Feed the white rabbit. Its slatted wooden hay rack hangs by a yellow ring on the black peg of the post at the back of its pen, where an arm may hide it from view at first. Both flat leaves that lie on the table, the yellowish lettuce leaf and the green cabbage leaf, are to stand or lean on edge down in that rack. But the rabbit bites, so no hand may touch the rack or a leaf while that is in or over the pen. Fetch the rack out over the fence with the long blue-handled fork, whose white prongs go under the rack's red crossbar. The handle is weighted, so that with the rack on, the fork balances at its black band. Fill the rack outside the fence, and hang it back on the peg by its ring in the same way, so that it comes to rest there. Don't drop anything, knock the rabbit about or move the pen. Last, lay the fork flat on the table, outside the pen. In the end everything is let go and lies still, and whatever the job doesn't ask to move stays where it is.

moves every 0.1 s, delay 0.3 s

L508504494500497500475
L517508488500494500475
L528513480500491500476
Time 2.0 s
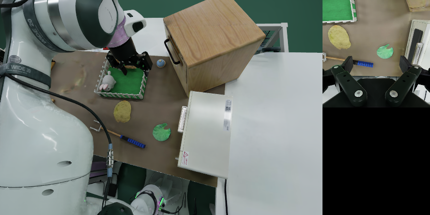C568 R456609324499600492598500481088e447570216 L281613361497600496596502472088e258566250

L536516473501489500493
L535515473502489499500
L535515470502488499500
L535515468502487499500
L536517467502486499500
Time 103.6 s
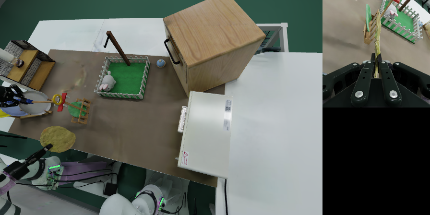C568 R325651262526560576589454505008e417569184 L272643322498600500492500400022e234568209

R484493508502503505493e484508483
R484493508502503505493
R486494507502502504493
R488495505501501502493
R490497504
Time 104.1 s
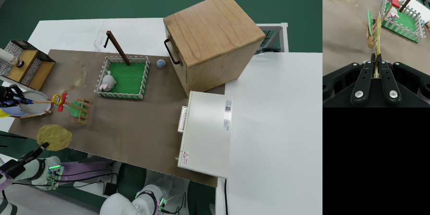C568 R322649263525560576592460501008e415570182 L272643322498600500492500400022e234568209

R492498504
R492498504
R492498505
R494498504
R495498503
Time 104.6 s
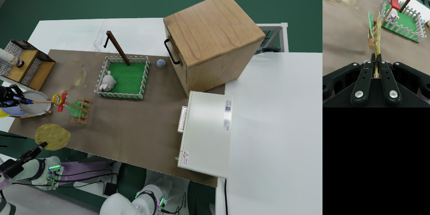C568 R320648264524559577593462500008e413571180 L272643322498600500492500400022e234568209

R497499501
hold
hold
hold
hold
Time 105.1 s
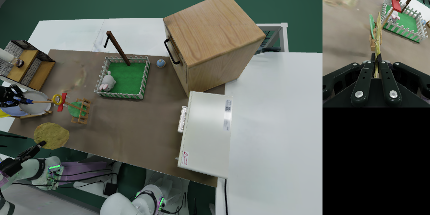C568 R319648265524559577593463499008e411572178 L272643322498600500492500400022e234568209

hold
hold
hold
hold
hold
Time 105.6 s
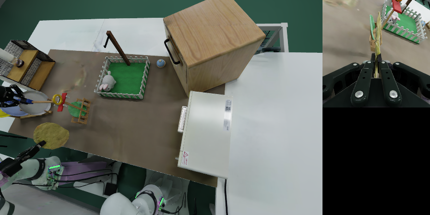C568 R318648265525559577593462500008e411572178 L272643322498600500492500400022e234568209

hold
R502502508
R503505518
R504507528
R505510534
R506512535
R505514535
R505515534
R504515534
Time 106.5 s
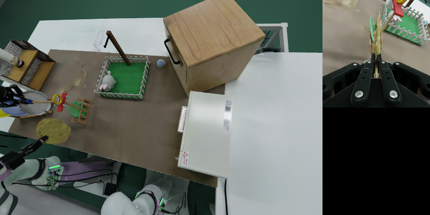C568 R319648273524561576593463500008e410572180 L272643322498600500492500400022e234568209

R504516534503500499493
R503515533503500499493
R503515531e475515493
R502515529e475515494
R502514527
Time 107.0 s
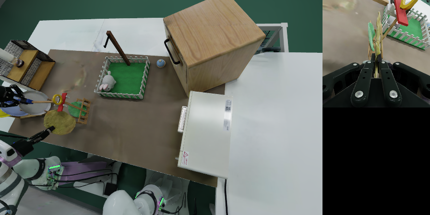C568 R321652286523561576593464500008e405574181 L272643322498600500492500400022e234568209

R501512527503501498493
R501511526
R500510525
R500508523502500500493
R500507521502500501493
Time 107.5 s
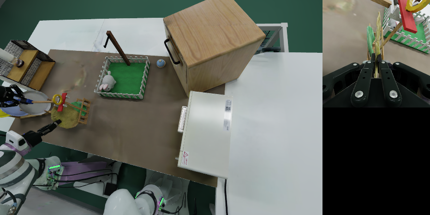C568 R323658296524561575593464500008e400578181 L272643322498600500492500400022e234568209

R501507519502499502493
R501506517502499502493
R501507515502500502493
R502508512
R502508510501500502493
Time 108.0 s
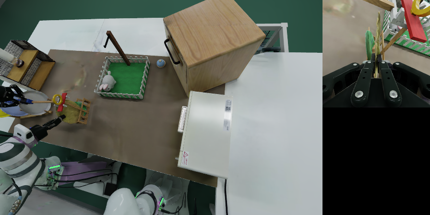C568 R324661304523561576594465500008e396580183 L272643322498600500492500400022e234568209

R502508509
R502508509
R502508509501500502493
R502508507
R501506504
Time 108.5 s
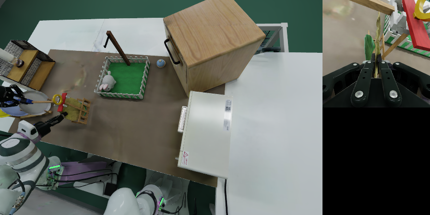C568 R325662309521561576595467500008e394581185 L272643322498600500492500400022e234568209

R500505502
R500505500
R499504500
R500504500
R500503500
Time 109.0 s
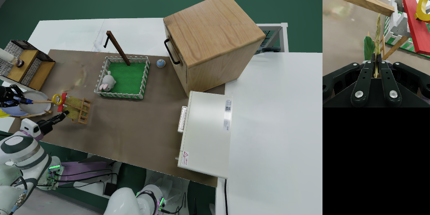C568 R326663311520561576595468500008e393582185 L272643322498600500492500400022e234568209

R500502500
hold
hold
hold
hold
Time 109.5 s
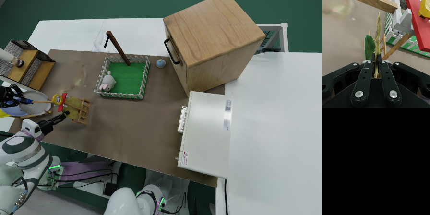C568 R326664311520561576595468500008e393582185 L272643322498600500492500400022e234568209

hold
hold
hold
hold
hold
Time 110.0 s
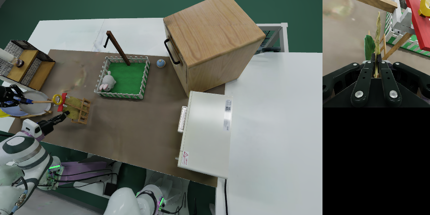C568 R326664311520561577595469499008e393582185 L272643322498600500492500400022e234568209

hold
R500500499500500500537
R501500499500500500537
R501500499500500500537
R501500500500500500525
R501501500500500500513
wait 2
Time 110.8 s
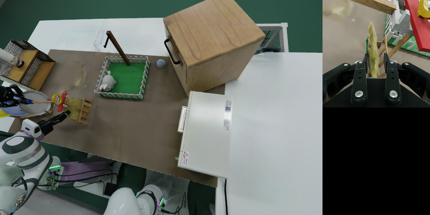C568 R326664311520561577595469499038e393582185 L272643322498600500492500400022e234568209

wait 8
R498494492
R496488485
R494481475
R495477466
R496478458
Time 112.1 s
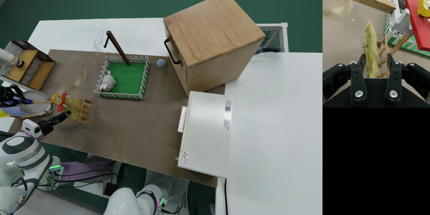C568 R325664311520561577595470500045e393582184 L272643322498600500492500400022e234568209

R497480453
R499484455498502499500
R501486457498502499500
R502487462498501499500
R503489467
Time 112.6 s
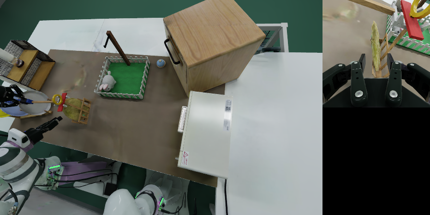C568 R320657298519559578595470500045e398579179 L272643322498600500492500400022e234568209

R504491471497501499500e518490498
R506493479497502499500e514493500
R507495483498502498500
R506497484498502498500
R506497485498502498500
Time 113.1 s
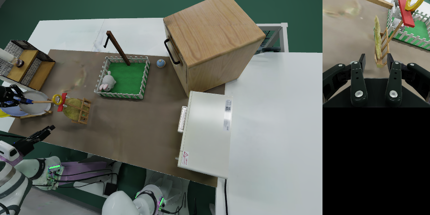C568 R318652286518560578596471501045e403576177 L272643322498600500492500400022e234568209

R506497485498502499500
R506497486498502499500
R506497487498502499500
R506497487498502498500
R506497490498502498500
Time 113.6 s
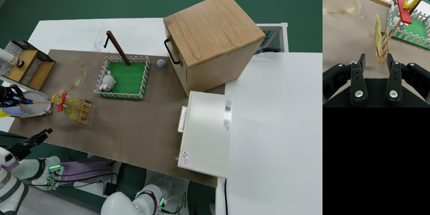C568 R317651281518560578596471501045e405575175 L272643322498600500492500400022e234568209

R506497492498502498500
R507497495498502498500
R507497496498502499500
R507497496
R506498496
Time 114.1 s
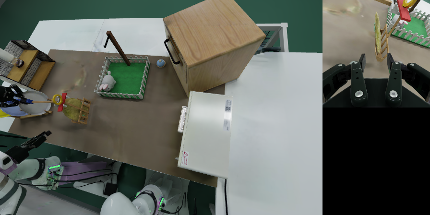C568 R317650279518560578596470501045e406575175 L272643322498600500492500400022e234568209

R505498496
R503498498
R501498499
hold
hold
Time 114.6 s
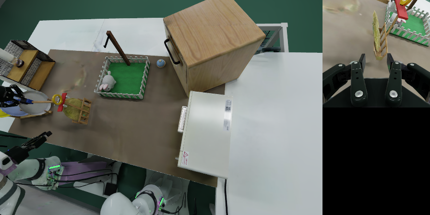C568 R318650278520561577595470499045e407574176 L272643322498600500492500400022e234568209

hold
hold
hold
hold
hold
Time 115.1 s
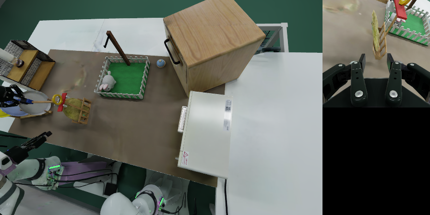C568 R319650278520562576595470499045e408573177 L272643322498600500492500400022e234568209

hold
hold
hold
hold
hold
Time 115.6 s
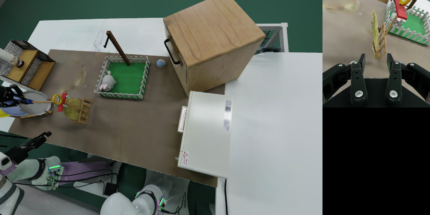C568 R318650277520561576595470500045e408573177 L272643322497600500492500400022e234568209

hold
hold
hold
hold
hold
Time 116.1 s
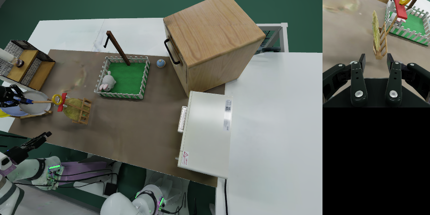C568 R318650277520561576595470500045e408573177 L272643322497600500492500400022e234568209

hold
hold
hold
hold
hold
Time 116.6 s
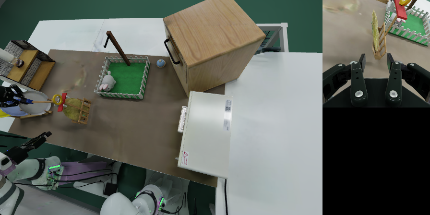C568 R318650277520561576595470500045e408574176 L272643322497600500492500400022e234568209

hold
hold
hold
hold
hold
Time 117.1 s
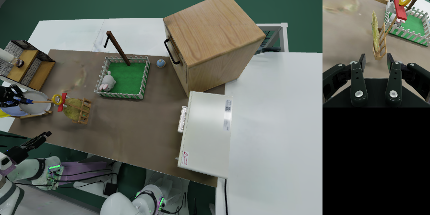C568 R318650278520561577595470499045e408574176 L272643322497600500492500400022e234568209

hold
hold
hold
hold
hold
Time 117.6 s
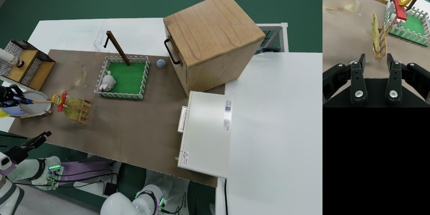C568 R318650278520561577595470499045e408574176 L272643322497600500492500400022e234568209

hold
hold
hold
hold
hold
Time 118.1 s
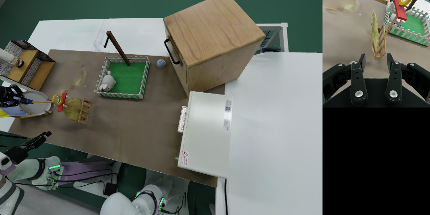C568 R318650278520561577595470499045e408574176 L272643322497600500492500400022e234568209

hold
hold
hold
hold
hold
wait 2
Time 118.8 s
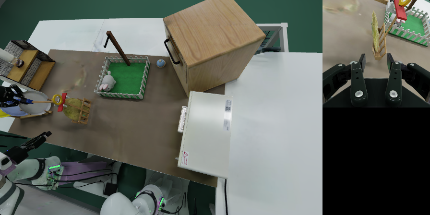C568 R318650278520561577595470499045e408574176 L272643322497600500492500400022e234568209

hold
hold
hold
hold
hold
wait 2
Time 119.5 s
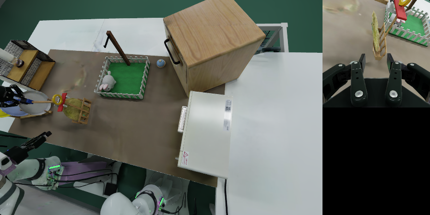C568 R318650278520561577595470499045e408574176 L272643322497600500492500400022e234568209

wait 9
L502490500500499500490
L504480500
L507466500500497500490
L511455499500496500490
L516448498500495500490
L520445498500495499490
L531448497499495499490
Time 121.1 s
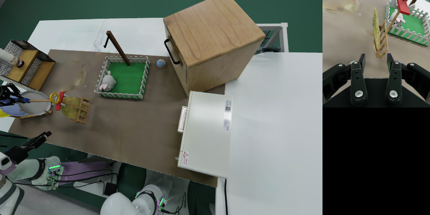C568 R318650278520561577595470499045e408574176 L272637323497600500493500400022e235567209

L539452498498495498490
L545465498498489498490
L547476500498483498490
L551488500498480499490
L553495500498479499490
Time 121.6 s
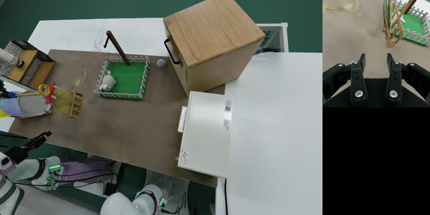C568 R318650278520561577595470499045e408574176 L278618321496600502499502400022e237567210

L547498499498482499490
L548499499498482498490
L549499498498481498490
L547498498498482497490
L549499498498482498490
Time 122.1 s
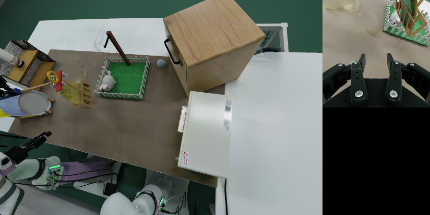C568 R318650278520561577595470499045e408574176 L294614321496600501521502402022e242565215

L551499498498482498490
L549499499498483498490
L551499498498483498490
L552499499498482497490
L549499499498483497490
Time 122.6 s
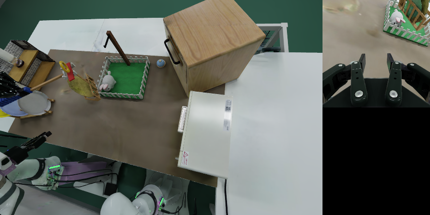C568 R318650278520561577595470499045e408574176 L310614319496600501542502409022e248564220

L550499499499482497490
L552499499499482498490
L549499499499483498490
L552499499498482497490
L553499499498482497490
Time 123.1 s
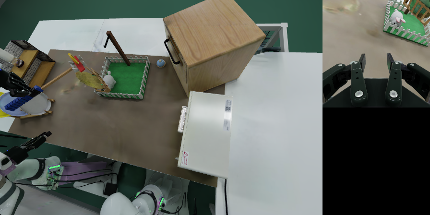C568 R318650278520561577595470499045e408574176 L326614318496600500559502420022e254563226

L549499499498483497490
L551499499498482498490
L552499499498481498490
L549499499498483498490
L550499500498483498490
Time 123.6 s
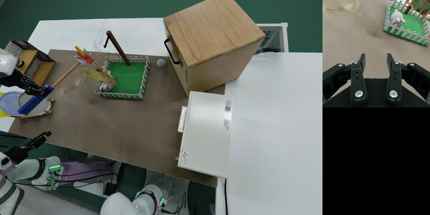C568 R318650278520561577595470499045e408574176 L343614317497600501575503434022e261564233

L551499501498482499490
L548499502499483499490
L549499502499482499490
L551500503500481500490
L547499503500483500490
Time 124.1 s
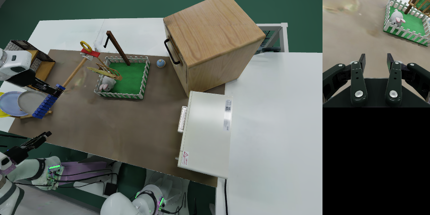C568 R318650278520561577595470499045e408574176 L360614315499600499587501451022e270566242

L546502505500481500490
L544505507500479499490
L540516513500483499490
L536526518500490500490
L525534522500495500490
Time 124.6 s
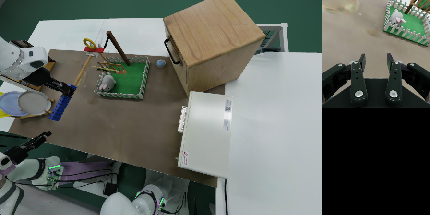C568 R318650278520561577595470499045e408574176 L376614314499600499596500471022e280571250

L518537525500497499490
L513526520501498498490
L508523520502498497490
L505520518502498497490
L503520517502499498490
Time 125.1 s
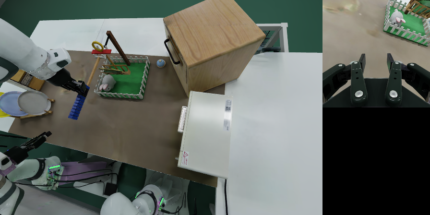C568 R318650278520561577595470499045e408574176 L385625319498600497598502481022e288577256

L502517514
L502517513
L502515512502500498490
L502514512502500498490
L501514511502500498490
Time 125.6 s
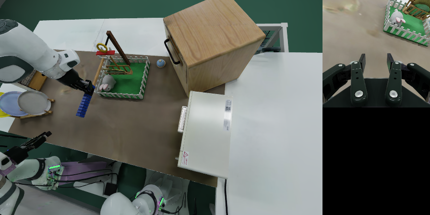C568 R318650278520561577595470499045e408574176 L386631323498600496598502483022e289579259

L501513511502501498490
L501513511502501498490
L501513511502501498490
L501510510502501497490
L500508509502501497490
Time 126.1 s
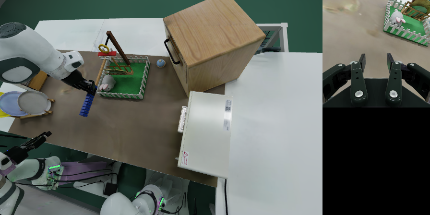C568 R318650278520561577595470499045e408574176 L386635325498600496599502483022e290580259

L500506507502501498490
L500504506502502498490
L500504506502502498490
L500504506502502498490
L499503504
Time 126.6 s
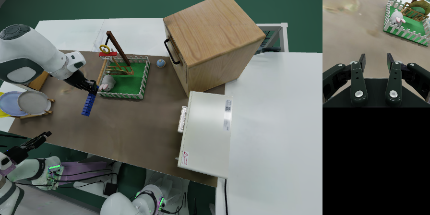C568 R318650278520561577595470499045e408574176 L386637326498600497599501484022e290580260

L498501502
L497499500
L497498499
L498497499
L499498499
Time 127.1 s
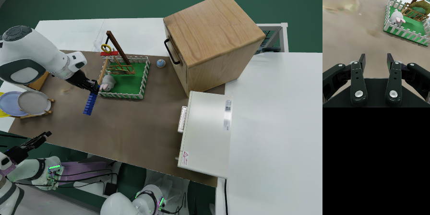C568 R318650278520561577595470499045e408574176 L387638328500600498598500483022e289580260

hold
hold
hold
hold
hold
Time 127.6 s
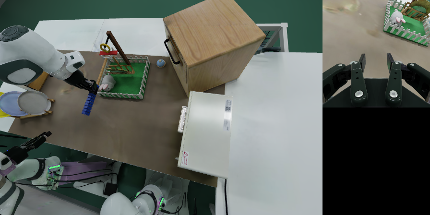C568 R318650278520561577595470499045e408574176 L386637327500600499598500482022e289579259

hold
hold
hold
hold
hold
